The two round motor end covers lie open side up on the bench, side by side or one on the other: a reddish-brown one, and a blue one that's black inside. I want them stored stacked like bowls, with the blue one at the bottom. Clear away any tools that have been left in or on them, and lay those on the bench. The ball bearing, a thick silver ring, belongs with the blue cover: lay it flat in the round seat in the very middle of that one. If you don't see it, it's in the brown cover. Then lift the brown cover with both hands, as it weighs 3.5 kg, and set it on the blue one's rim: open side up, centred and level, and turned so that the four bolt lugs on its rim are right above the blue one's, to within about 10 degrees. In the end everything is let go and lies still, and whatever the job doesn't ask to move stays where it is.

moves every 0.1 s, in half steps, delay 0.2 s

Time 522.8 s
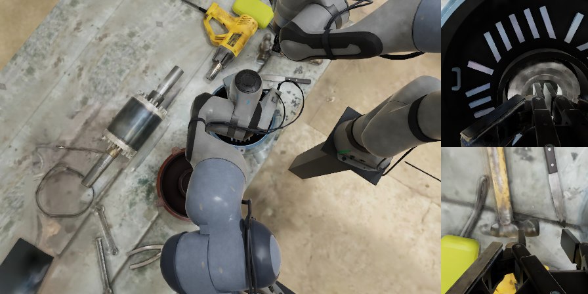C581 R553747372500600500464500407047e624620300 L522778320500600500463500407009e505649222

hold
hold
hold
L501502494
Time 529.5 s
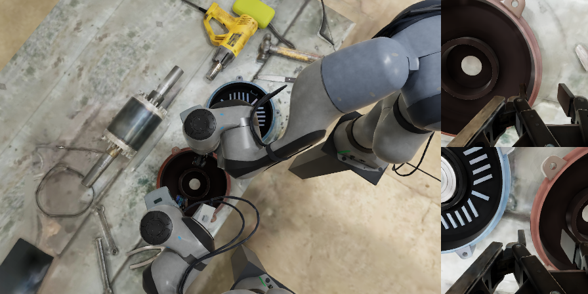C581 R494754288500600500466500406047e593626303 L472755233500600499465499406042e541620168

R491510494 L503496500
R493508497 L503496500
R497506500 L503496500
L503496500
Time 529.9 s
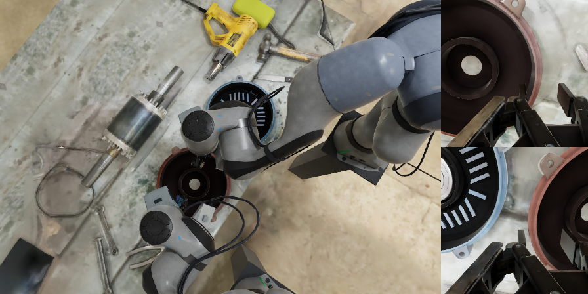C581 R492755287500600500466500406047e592626303 L472755233500600500465500406042e541620168

L502496499
L502496499
L502496499
L502496499
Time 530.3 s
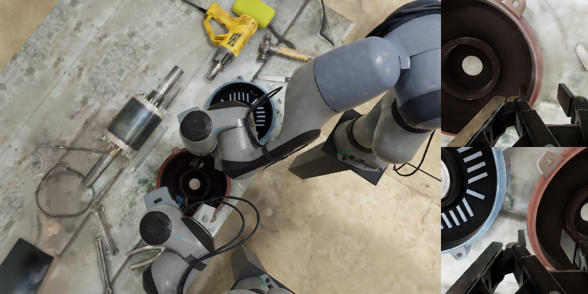C581 R492756287500600499465500406047e591627304 L472755233500600500465500406042e541620168

L502496499
L502496499
L502496499
L503496498
L503498498
hold
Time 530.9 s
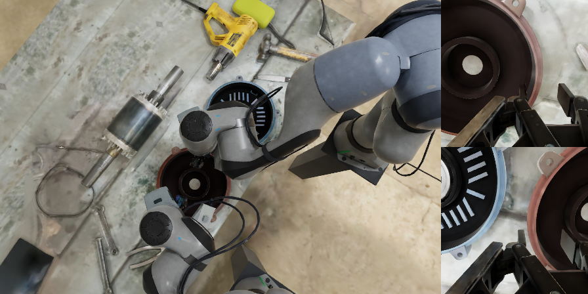C581 R492756287500600500465500406047e591627304 L472755233500600500465500406042e542620168

hold
hold
hold
hold
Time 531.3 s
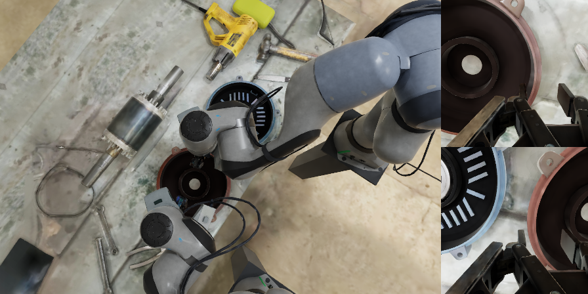C581 R492756287500600500465500406047e591627304 L472755233499600500465500406042e542620168

R501518502 L504522502
R501540502 L504544502
R503562500 L502564503
R502576496 L501576504
R500576493 L500578507
R498568494 L497574510498498494500
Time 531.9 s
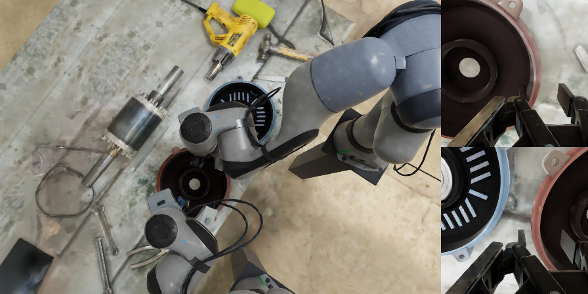C581 R492759288501600501465502406047e589628304 L473758232498600501464500407042e541620168

R498556494 L492566510497498495500
R497544495 L490556510497498495500
R495534493 L490548510
R497530492 L491542511
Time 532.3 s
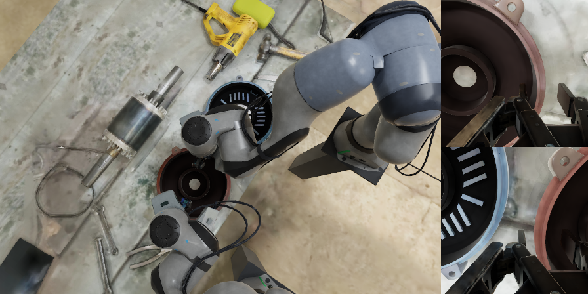C581 R493768288502600501465502406047e584631306 L473766232499600501464501407042e535620172

R497528492 L492538513
R497530492 L492538513
R495532493 L492538513
R497526495 L492534513
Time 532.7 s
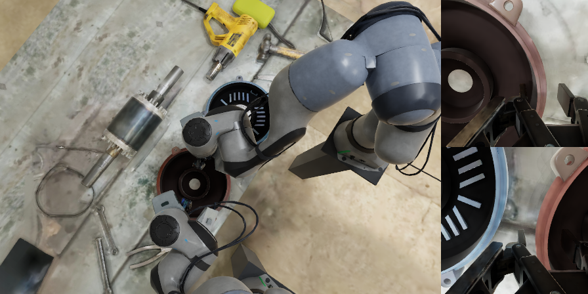C581 R493771288502600501465502406047e582632307 L473769232499600501464500407042e530620175

R498520494 L492528513
R495516493 L492524513
R495512493 L492520513
R495510493 L492518513
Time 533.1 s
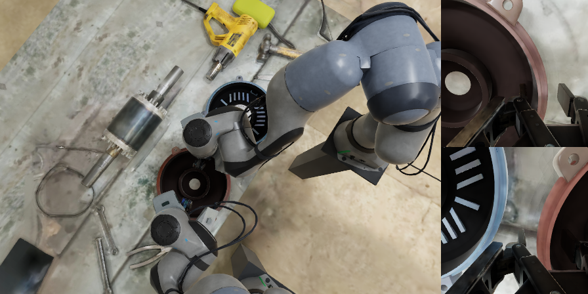C581 R493773288502600501465502406047e580633307 L473771231499600501464500407042e528620176

R495510493 L492518513
R495510493 L492518513
R495510493 L492518513
R495510493 L492518513
R498512494 L495518513
R500510497 L498518511
R503506498 L500516507
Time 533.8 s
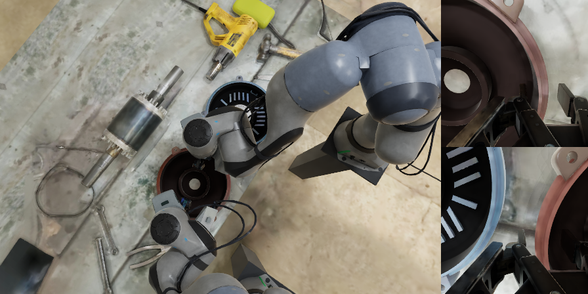C581 R492773287501600500465501406047e580633307 L472772232499600500464500407042e527621176

L502512503
L503506500
L502504499
L502502499
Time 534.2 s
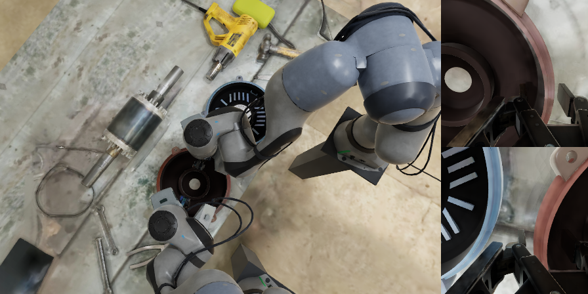C581 R492774287501600500465500406047e579634307 L472773233500600500465500406042e523621178

L503504498
L503504498
L503504498
L503504498
L503504498
L503504498
L503504498
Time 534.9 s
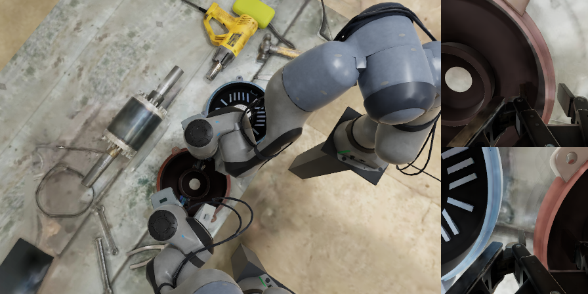C581 R492775287501600500465500406047e579634307 L472773234500600500465500406042e523621178

hold
hold
hold
hold
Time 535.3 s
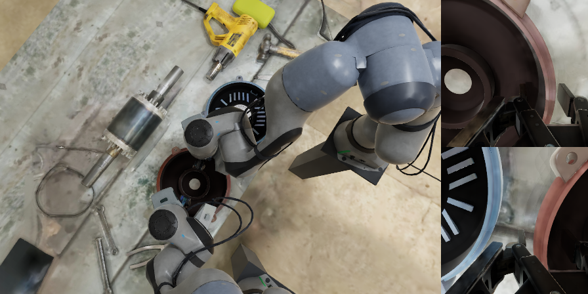C581 R492775287501600500465500406047e579634307 L472774233500600500465500406042e523621178

hold
R501498502500500500484 L499498498500500500488
R501498502500500500484 L499498498500500500488
R501498502500500500475 L500496500500500500480
R501498502500500500489 L500496500500500500491
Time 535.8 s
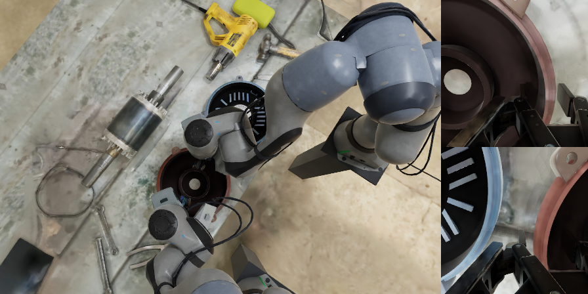C581 R492775287501600500465500406040e579634307 L472774233500600500465500406036e522621178

R501498502500500500485 L500496500500500500485
R501498502500500500493 L500496500500500500493
R501496502500500500488 L500496500500500500488
R501498502500500500493 L500494500500500500494
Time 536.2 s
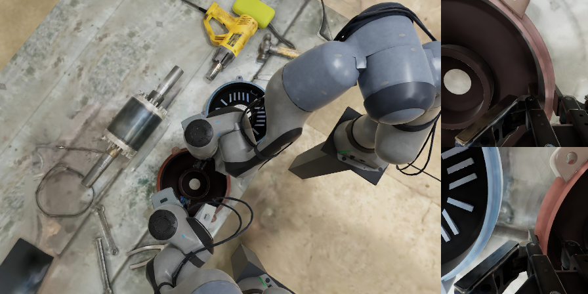C581 R492775287501600500465500406019e579633307 L472774233500600500465500406018e522621178

R500498500500500500485 L501494502500500500485
R499498498500500500488 L503494500500502500487
R499490498500500500488 L503486500500502500487
R499480498500500500488 L503478500500502500487
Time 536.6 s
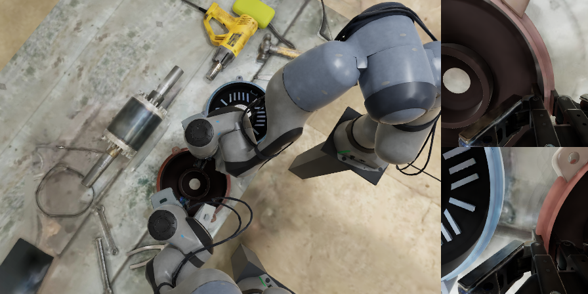C581 R493774287501600500465500406013e580633307 L472774233500600500465500406013e522621178

R499474498 L503470500
R499466498 L503464500
R499462498 L503458500
R499458498 L503454500
R497452500 L501448502
R496448501 L500444503
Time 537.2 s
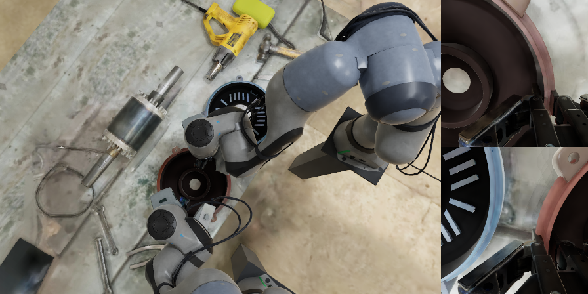C581 R493774287501600500466500406013e580633307 L472774233501600499466500406013e522621178

R494442502 L498438504502504503490
R494436502 L495432503503504505490
R490420502 L493418505503506508490
R486406505 L490404507503506508490
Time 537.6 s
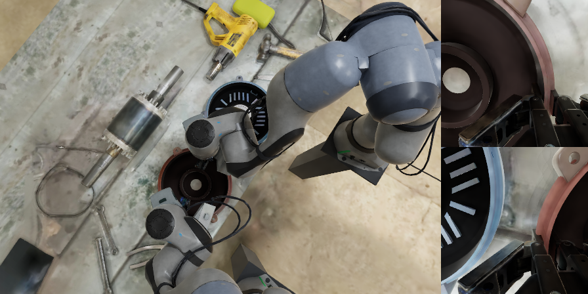C581 R494774286501600500466500406013e580633307 L473774232504600498467499406013e523621178

R485388506 L489386508504504509490
R483374507 L489372508506504508490
R485366506 L490366507507504510490
R483364504 L492362506507506510490
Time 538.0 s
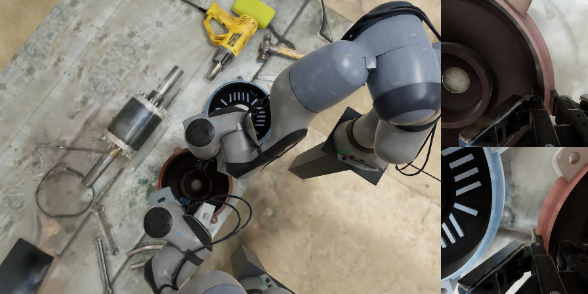C581 R494770286502600499465500406013e583631306 L474770232504600497467498406013e527621176

R485374503 L492372506509506509490
R485386503 L493384505507506507490
R485406506 L495406506509504506490
R485424506 L497422507509504506490
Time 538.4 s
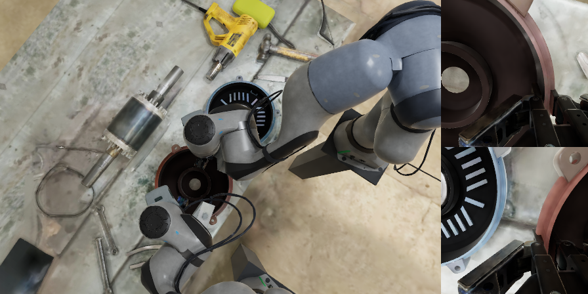C581 R494760286501600500465501406013e589628304 L473759232503600496467497406013e537620171

R483434507 L496434508509504506490
R483440507 L496440508508504504490
R483440507 L496440508508504504490
R483440507 L496440508508504504490
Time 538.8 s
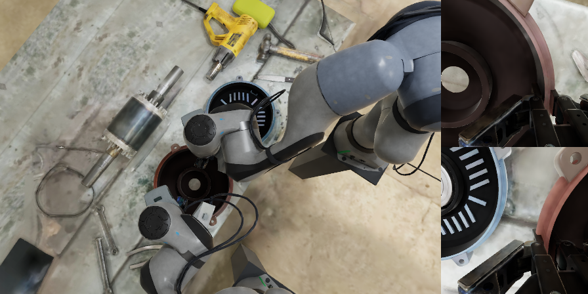C581 R495757286501600501465501406013e592626303 L473756232502600496467497406013e541620169

R483440507 L496440508508504504490
R483442507 L495440506508504504490
R483450504 L496446505508506504490
R486464500 L498454501506506505490
R489482498 L502466496503506505490
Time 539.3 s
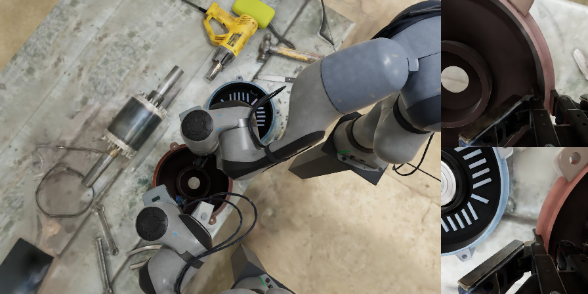C581 R494753287502600500465500406013e593626303 L472753233503600497467499405013e541620168

R490494497 L504476495502506503490
R490500497 L504480495502506503490
R490500497 L504482495502506503490
R490500497 L505482497502506503490
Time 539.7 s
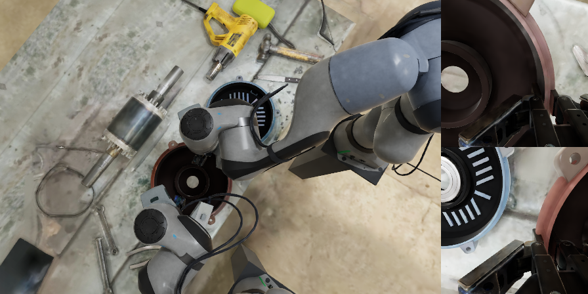C581 R494749287501600500466501406013e596625302 L472751234502600499467499406013e544621167

R490500497 L505482497502506503490
R490500497 L505482497502506503490
R490500497 L505482497502506503490
R490500497 L505482497502506503490
R490500497 L505482497502506503490
R492502499 L505484497
R493502500 L508488497
R494504499 L506492498
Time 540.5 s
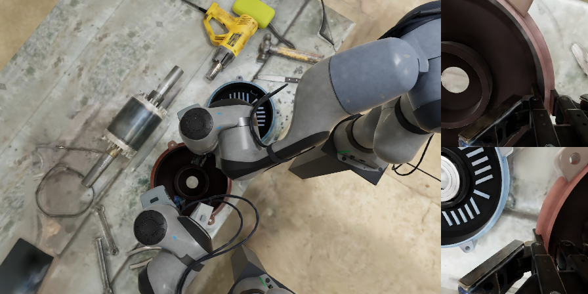C581 R493749287501600500466500406013e596625302 L472750233501600499466500406013e545621166

R496506501 L507494500
R496506501 L506494501
R496506501 L506494501
R496506501 L506494501
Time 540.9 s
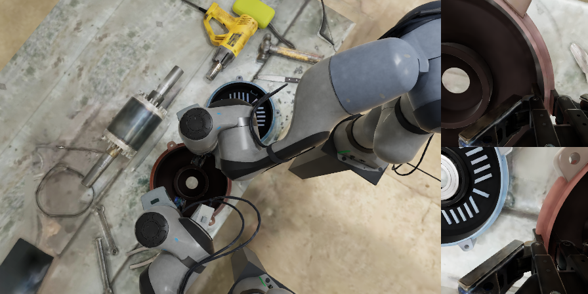C581 R493749287501600500466500406013e595625302 L472749233501600500466500406013e546621165

R496506501 L506494501
R496506501 L506496501
R496506501 L506496501
R496506501 L506496501
R496506501 L506496501
R496504501 L504494502
R496504501 L504494502
L502496503
L501496502
L501498502
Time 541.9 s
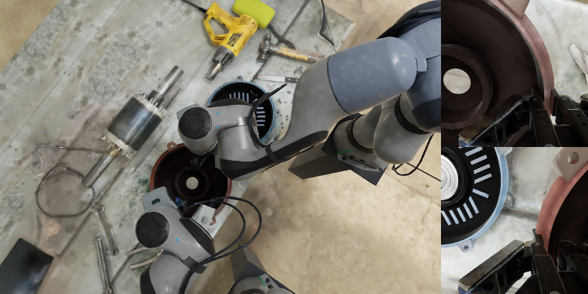C581 R493749287501600500466500406013e595625302 L472749233501600499465500406013e547621165

L501498502
L501498502
L501498502
R512500514500504500490 L508498519500504500490
R525500529500508500490 L515498536500506500490
R546500548500512500490 L525498560500512500490
R563500566501516502490 L533498582500516500490
R580496578501518502490 L537496601500518500490
R590494586504518502490 L535498612502516499490
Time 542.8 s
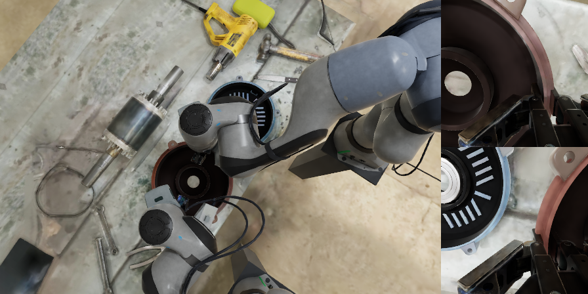C581 R494750289502600498463499407014e596625302 L474749235500600499462499408014e547621165

R595492587504518502490 L534502618500516497490
R597494586504518502490 L532506619500516497490
R596496584504518502490 L532508619500516497490
R595498583504518502490 L530510619500516497490
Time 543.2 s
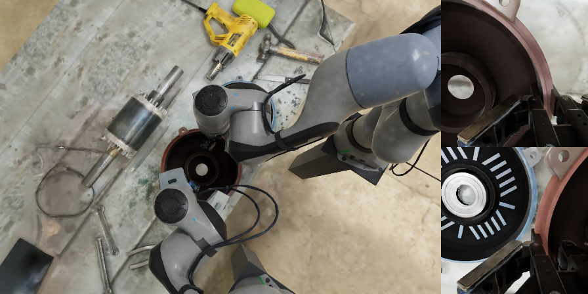C581 R503750299502600498455499411015e603622301 L480747246499600500453499412016e545621167

R591498580504518502490 L528510620500516497490
R591498580504518502490 L528510620499516498490
R591498580504518502490 L529510621499514498490
R591498580504518502490 L532510622499514498490
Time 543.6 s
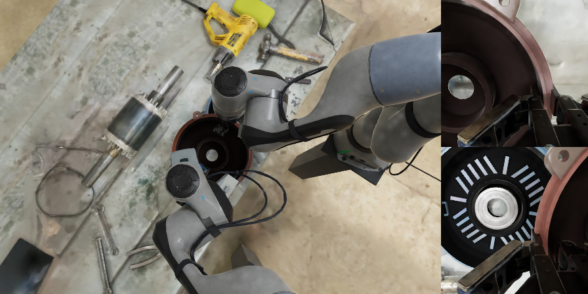C581 R513749309502600498447499415015e612621298 L486747259499600500445499416016e540620172

R592496579504518502490 L533510621500514497490
R593496577502518503490 L535510620499514496490
R593496574501518502490 L535510620499514496490
R592496572501518502490 L536508621499514496490
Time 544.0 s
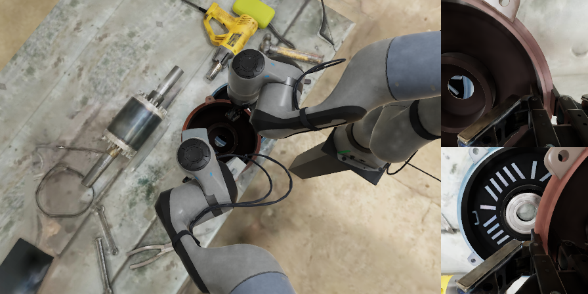C581 R522750320501600499439500421016e618620296 L491747272499600500438499422016e532621178

R589496572501518502490 L537510618499514496490
R585496565502516503490 L535510612499512496490
R573496551501512502490 L528510595499510496490
R563502541503510500490 L523518582499506496490
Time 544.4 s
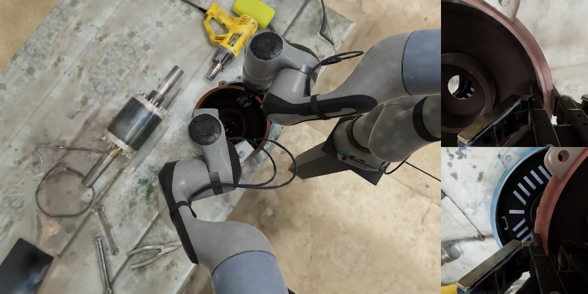C581 R532750330501600499432500427016e624620295 L496747285498600500431499428016e525623185

R553508534503506500490 L518522571499504496490
R547510528504504502490 L515526563
R543512526504504502490 L513526557500500497490
R539508521 L512524552
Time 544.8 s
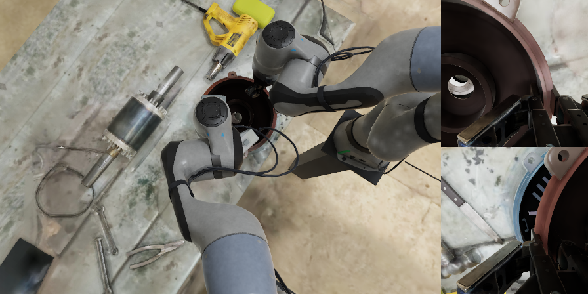C581 R538750336501600498428500431016e627620293 L500748293499600499426499432016e519625190

R534510517 L509526545
R529512514 L506528540
R524514510 L503530535500494497490
R522518511 L501532533502494496490
